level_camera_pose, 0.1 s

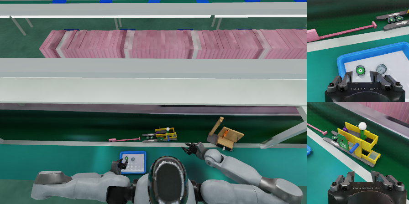R 216 1197 421, -42 74 52, 78 0 63, 38. L -254 1332 354, 16 76 63, 97 -1 -23, 39. Camera 1383, -1 82 57, 100 2 0
R554799355458574552578500563038 L437833338516576563597499477039

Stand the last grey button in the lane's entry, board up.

L436834340515576563597500477040
